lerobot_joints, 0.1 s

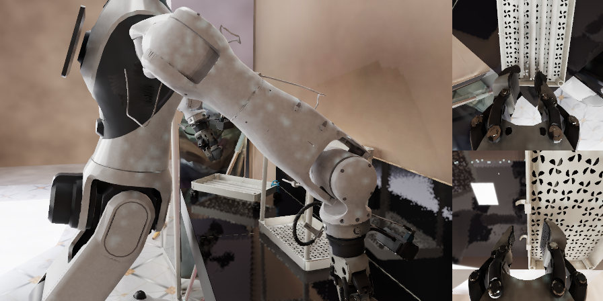R joints -152 -7 124 -77 -1 -9 44, 247 -634 49, 15 -2 -99, -13 -99 0, 43. L joints 19 0 13 -128 32 -7 -29, 283 264 140, 31 -38 -87, -80 -60 -2, 22. Camera -169 -1154 448, 33 93 -19, 94 -33 0
{"right_j1.pos": -152.4, "right_j2.pos": -6.6, "right_j3.pos": 123.9, "right_j4.pos": -76.9, "right_j5.pos": -1.5, "right_j6.pos": -8.9, "right_j7.pos": 43.6, "right_grip.pos": 36, "left_j1.pos": 18.6, "left_j2.pos": -0.3, "left_j3.pos": 12.8, "left_j4.pos": -128.2, "left_j5.pos": 32.4, "left_j6.pos": -6.5, "left_j7.pos": -28.8, "left_grip.pos": 18}

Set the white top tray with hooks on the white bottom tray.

{"right_j1.pos": -153.7, "right_j2.pos": -3.3, "right_j3.pos": 119.9, "right_j4.pos": -75.0, "right_j5.pos": 1.5, "right_j6.pos": -9.1, "right_j7.pos": 39.7, "right_grip.pos": 37, "left_j1.pos": 23.7, "left_j2.pos": 14.8, "left_j3.pos": 19.0, "left_j4.pos": -127.5, "left_j5.pos": 43.0, "left_j6.pos": -13.8, "left_j7.pos": -3.3, "left_grip.pos": 19}
